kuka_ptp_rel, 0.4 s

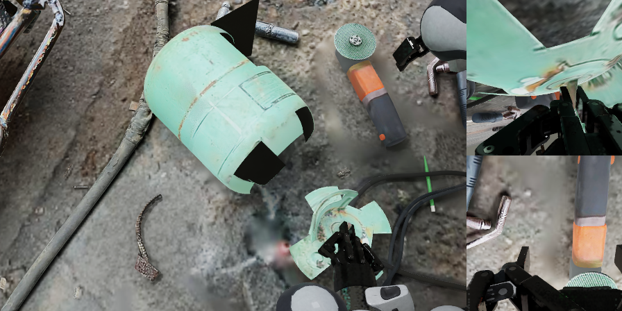R joints -14 11 11 -121 -3 132 -16, 569 -350 169, 0 0 -100, -20 98 0, 88. L joints 25 -59 -110 -157 -2 194 -67, 257 -127 92, 77 -26 -59, 48 84 26, 11. Camera 181 123 945, 31 -6 -95, -18 -98 0

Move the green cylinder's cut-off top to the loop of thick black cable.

R: GRIP(87.5)
L: PTP_REL {A1 5.51, A2 -3.94, A3 -5.03, A4 4.16, A5 0.03, A6 2.42, A7 -2.18}
L: GRIP(0.2)
